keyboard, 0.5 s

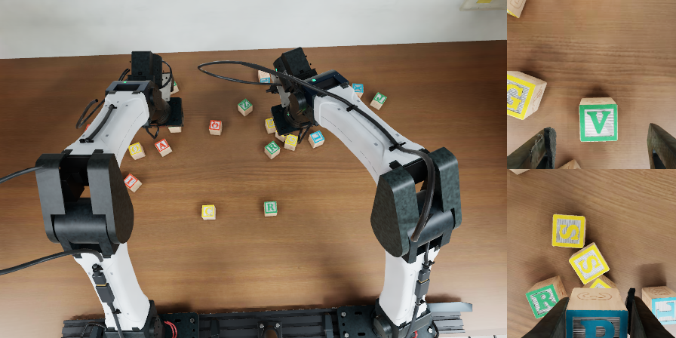R 84 695 387, -10 95 29, 95 0 32, 29. L -219 728 422, -2 93 35, 100 0 6, 54. Camera 793, -1 93 36, 100 1 0

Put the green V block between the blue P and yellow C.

R> a60 f5 s119 i1 e8 x11 L> f32 w6 k1
